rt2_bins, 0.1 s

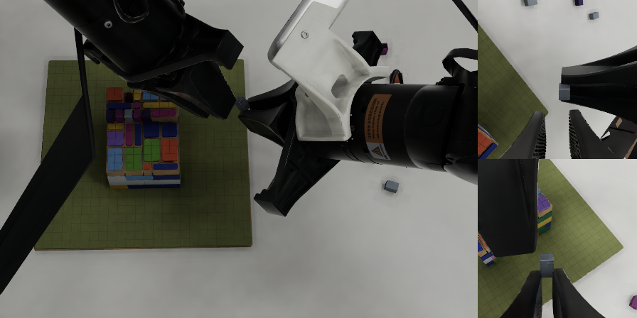R 279 -40 97, 42 60 -68, 84 -54 4, 6. L 284 0 115, -23 -60 -77, -42 -65 64, 14. Camera -22 14 680, 41 -6 -91, -4 -100 4

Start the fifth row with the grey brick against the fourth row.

0 128 129 128 128 127 130 252 128 128 128 128 128 128 220
